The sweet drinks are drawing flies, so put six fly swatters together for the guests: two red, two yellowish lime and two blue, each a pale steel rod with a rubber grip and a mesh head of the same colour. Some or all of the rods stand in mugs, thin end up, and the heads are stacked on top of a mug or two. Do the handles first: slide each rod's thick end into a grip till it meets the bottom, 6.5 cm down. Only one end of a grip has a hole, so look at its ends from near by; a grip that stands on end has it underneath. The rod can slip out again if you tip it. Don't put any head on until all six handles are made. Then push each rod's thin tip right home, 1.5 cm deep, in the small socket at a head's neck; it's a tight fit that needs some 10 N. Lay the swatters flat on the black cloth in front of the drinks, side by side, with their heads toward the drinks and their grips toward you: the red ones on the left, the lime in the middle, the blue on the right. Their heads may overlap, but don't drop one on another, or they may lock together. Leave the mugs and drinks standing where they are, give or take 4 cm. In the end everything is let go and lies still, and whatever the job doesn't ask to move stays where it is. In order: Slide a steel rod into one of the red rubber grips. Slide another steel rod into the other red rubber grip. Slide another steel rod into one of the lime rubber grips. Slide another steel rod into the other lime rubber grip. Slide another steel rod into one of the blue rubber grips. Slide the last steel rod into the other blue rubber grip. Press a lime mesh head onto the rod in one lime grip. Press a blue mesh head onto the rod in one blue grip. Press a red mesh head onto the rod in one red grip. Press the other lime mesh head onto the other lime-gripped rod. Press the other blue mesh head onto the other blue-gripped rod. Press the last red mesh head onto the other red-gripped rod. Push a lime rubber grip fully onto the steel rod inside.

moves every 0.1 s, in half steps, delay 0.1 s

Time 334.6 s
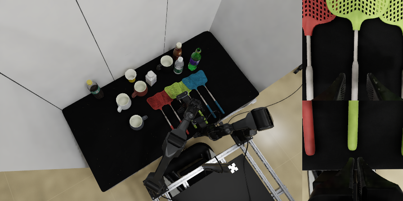C573 R568827303485596522587502549003 L546827341490597524588497548027

R540472519507486496500 L485422467509526496500
R560460532509482496511 L476394448515538494500
R573452541512480497511 L471374437521546493500
R579444558513486501519 L464372416525552493500
R583438571512490507514 L456380404528554495500
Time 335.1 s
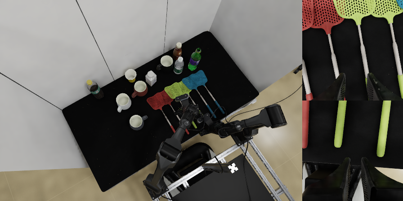C573 R578817309481595526581500559019 L541805329500594533597491524027

R578434583513500511520 L448400388531556498500
R572432587514508513514 L445416376533558500500
R561432581513512511508 L440440367538558503500
R552432573512514507500 L439460363540556504500
R536438557509512502500 L445486378539550506500
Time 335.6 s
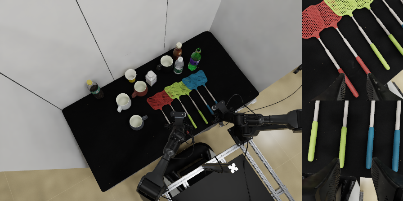C573 R591802326473590536584504554039 L530786301517585550598491482027

R524442545506510500500 L453502392537544507500
R514460529504506499500 L470510425528530505500
R507472521 L482512453521520503500
R503486512 L493508481512510499500
R502492506 L499504496508506500500
